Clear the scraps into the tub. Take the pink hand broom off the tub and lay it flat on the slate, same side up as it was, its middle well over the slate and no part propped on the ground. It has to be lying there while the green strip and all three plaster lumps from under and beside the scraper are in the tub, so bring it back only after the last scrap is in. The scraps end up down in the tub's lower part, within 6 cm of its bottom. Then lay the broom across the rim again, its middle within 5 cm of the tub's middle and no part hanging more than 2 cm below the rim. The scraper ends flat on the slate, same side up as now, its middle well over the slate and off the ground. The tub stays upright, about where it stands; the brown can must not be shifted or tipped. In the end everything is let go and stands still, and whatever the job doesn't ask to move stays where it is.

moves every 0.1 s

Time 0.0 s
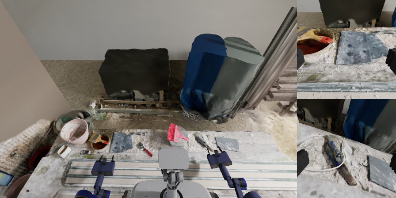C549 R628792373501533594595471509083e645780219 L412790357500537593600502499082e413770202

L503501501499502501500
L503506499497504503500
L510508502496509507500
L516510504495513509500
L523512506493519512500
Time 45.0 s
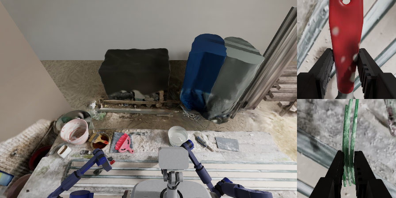C549 R545812366489597522587498549010e609780297 L410813347505600503557500418022e353760279

R502436504
R504436510
R513453530499500495491
R521472547498501489491
R525485556498502488491
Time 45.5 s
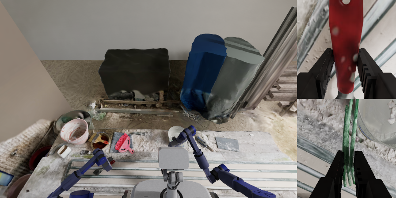C549 R552789380499598520587491548010e604767316 L410813347505600503557500418022e353760279

R526495559497501488491
R527501559497501488491
R527500560498501488491
R521522546498501491491
R515543532498501494491
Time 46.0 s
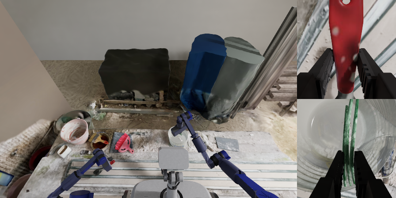C549 R566795409518597515585477547010e602751332 L410813347505600503557500418022e353760279

R507550516499501497491
R502548503
R500540499
R500531499
R500522500
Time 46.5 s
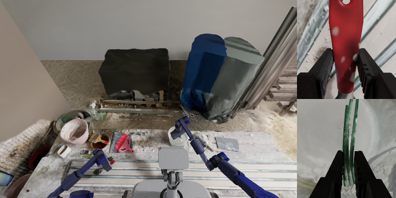C549 R567815411520597514585476547010e601754329 L410813347505600503557500418022e353760279

R499516500e495505495
R499508499500500500520e496504496
R500503499500500500520
R500500500500500500513
hold
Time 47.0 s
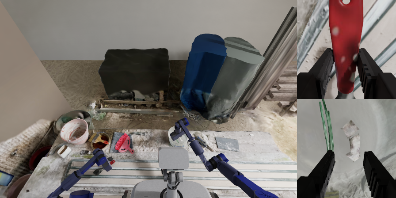C549 R567819411521597514585475547029e600755328 L410813347505600503557500418022e353760279

hold
hold
hold
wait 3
R500495500
R500489500
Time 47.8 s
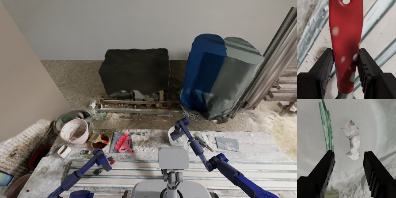C549 R567818411521597514585475547029e600754329 L410813347505600503557500418022e353760279

R500476500
R500465500
R498452500
R496444499
R476455493504497504500
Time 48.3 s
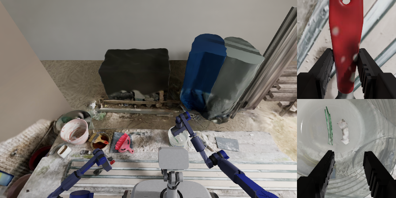C549 R565795411520597516585475547029e599750331 L410813347505600503557500418022e353760279

R456469487507494509500
R446486482507493511500
R442500480508493512500
R440506480508492512536
R441509480508492511536
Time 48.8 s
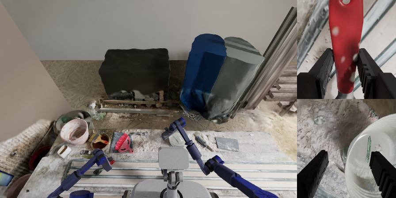C549 R535791402497595531582485555050e593758322 L410813347505600503557500418022e353760279

R440513480508493512523e482521470
R440516480507493512506e482520469
R441518481507493511500
R443518482507493511500
R442519481508493512500
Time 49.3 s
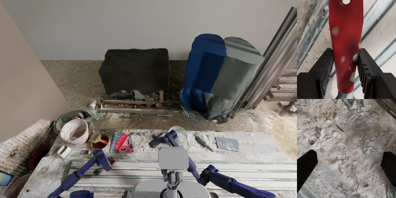C549 R503799393472586543576493564065e585767308 L410813347505600503557500418022e353760279

R443518482508493512500
R442519481507493511500
R442519481508493511500
R444519481508493511500
R445517483507493511500
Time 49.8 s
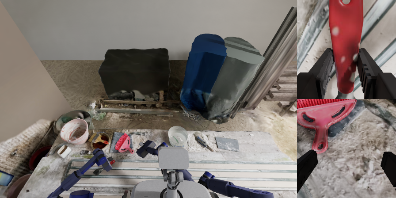C549 R472809385449570550568497573065e580771298 L410813347505600503557500418022e353760279

R453515485506494509500
R462512488505495508500e487497491
R475508492503497505500
R485505495502499503500
R492501498
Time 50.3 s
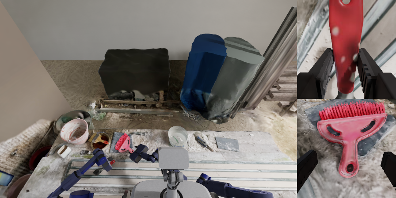C549 R456814380439560551563498578065e575769295 L410813347505600503557500418022e353760279

R498500499
hold
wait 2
R500505501499500500505
R500510501499499500505
R499522501
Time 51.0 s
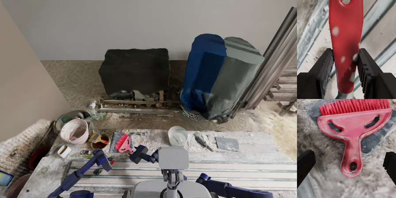C549 R455818380438560550562499578069e574769295 L410813347505600503557500418022e353760279

R499531502
R497527503
R495519504
R495511504
R494505505
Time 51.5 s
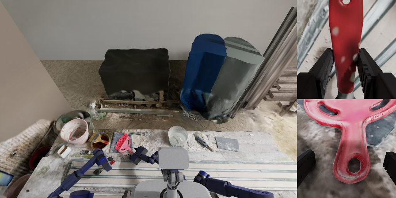C549 R453828382438560550562500578069e571765298 L410813347505600503557500418022e353760279

R496502503500499500460
R499500500500499500460
R500500500500500500460
R500501500500500499460
R500500500500500500460
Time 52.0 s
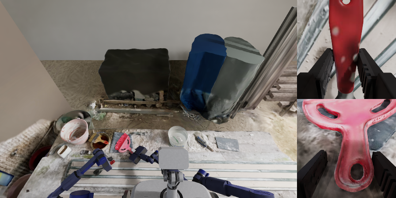C549 R453828383438560550562499578044e570764300 L410813347505600503557500418022e353760279

R501501500500500500460
R501500500
hold
hold
hold
R500495500
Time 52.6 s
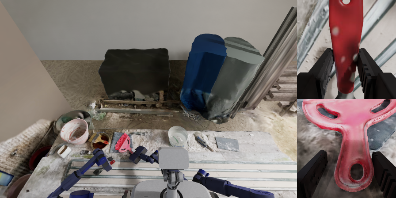C549 R453828383438561550562499579044e571764300 L410813347505600503557500418022e353760279

R500489500
R503477500
R506467500
R523463502500502500490
R539462503500503500490
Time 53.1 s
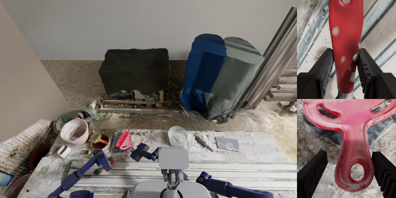C549 R460813383439561551563499577044e577770297 L410813347505600503557500418022e353760279

R548466504500503500490
R552468505500504500490
R553470504500504500490
R554469504500504500490
R555470505500504500490
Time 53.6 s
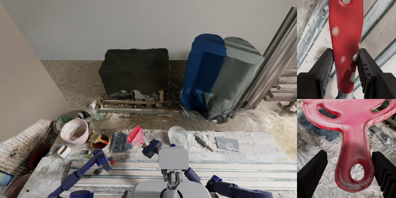C549 R487795384442561554568499573044e596779295 L410813347505600503557500418022e353760279

R556473505500504500490
R558476505500504500490
R559480504500504500490
R561486505500504500490e535508492
R562491505500504500490e537507490
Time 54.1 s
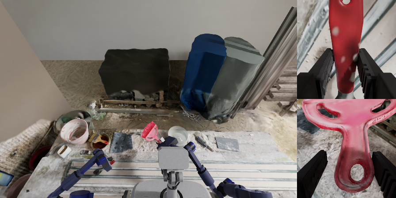C549 R519784386446561558573500568044e615783293 L410813347505600503557500418022e353760279

R562497504500504500490
R562500505500503499490
R563501505500504499490
R564501505501504500490
R563504505500503500490
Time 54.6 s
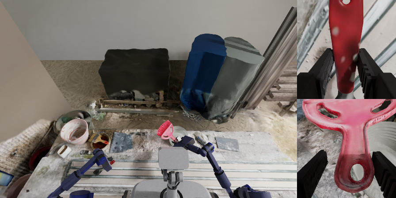C549 R552784388450561562578500563044e639783287 L410813347505600503557500418022e353760279

R563503504500504500490e545494483
R552513504500503499490e535496479
R540523502500502499490
R521525501
R505524500
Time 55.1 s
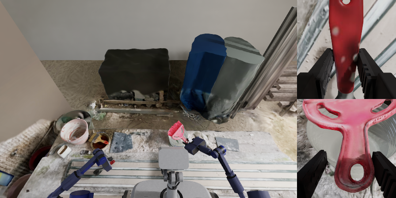C549 R573793389453561564580499560044e655781278 L410813347505600503557500418022e353760279

R500517499
R499511499
R499505500500500500524
R500501500500500500524
R500500500500500500520
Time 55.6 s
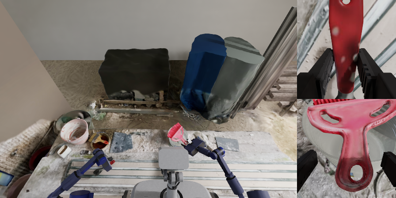C549 R572797389453561564580499560066e654782275 L410813347505600503557500418022e353760279

hold
hold
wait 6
R502496498 L503500504
R504492495 L505500509
R509484490 L511500519
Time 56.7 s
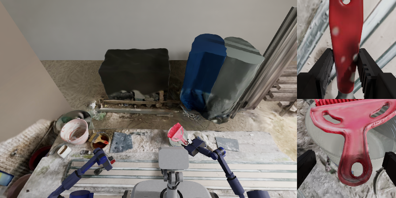C549 R573794387453561564580499560068e657781274 L412813349505600503558500418022e355761282

R513477486 L516499528
R525476479 L522498539
R535477472 L526498547
R541483471 L527498551
R544488472 L527499553499500500490
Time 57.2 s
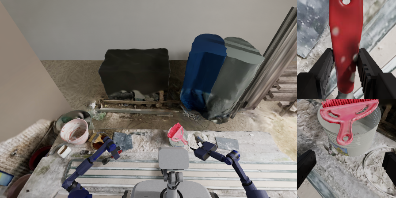C549 R589783374453561564580499560068e675772266 L424813372505600503558500419022e370763303

R538491476 L526500556
R531494479 L522501557
R520496486 L517503557
R511498492 L511507557
R506499497 L507515545
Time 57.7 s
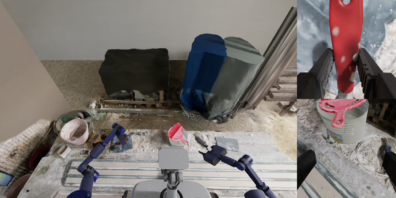C549 R601780366453561564580499560068e690760256 L433817401505600502558499418022e388758323

R502500499 L507521535
L505521518
L501519504
L500515500
L500511500
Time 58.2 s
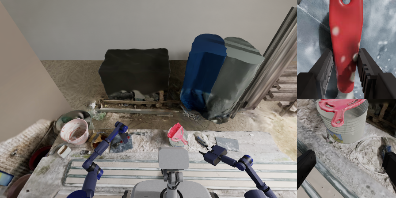C549 R601780366453561564580499560068e690760256 L435825408505600503558500418022e394757327

L501506500500500500524
L501501500500500501524
L500500500500500501518
hold
hold
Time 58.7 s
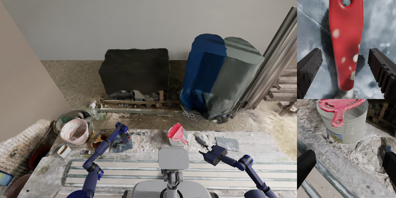C549 R601780366453561564580499560068e690760256 L435827408504600503558500418045e395757327

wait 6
L500495500
L500490500
L500479499501500499500
L499470498
L496469481
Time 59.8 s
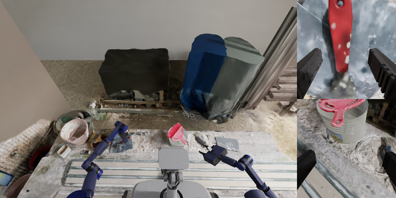C549 R601780366453561564580499560068e690760256 L435817406504600504557501418045e392757326

L495470465
L492483451
L490494444
L491496442
L492496442
